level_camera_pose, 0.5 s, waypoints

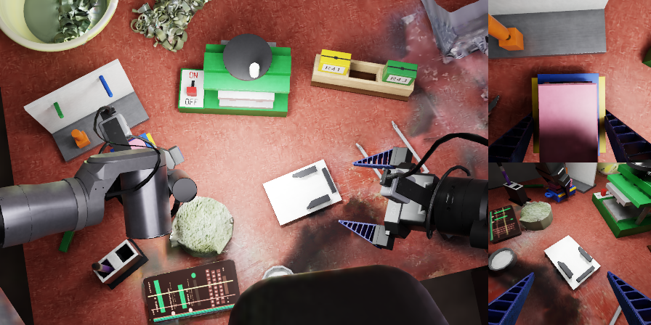R 182 1016 187, -82 54 22, 26 1 96, 102. L -192 1096 252, -21 90 38, 88 1 47, 86. Camera 1120, 0 97 23, 100 0 0
R545754297418554522526501596102 L452774313479590538588501547086

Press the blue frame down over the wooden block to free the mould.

R545754297418554522526501596103 L452776312479590538588501547103
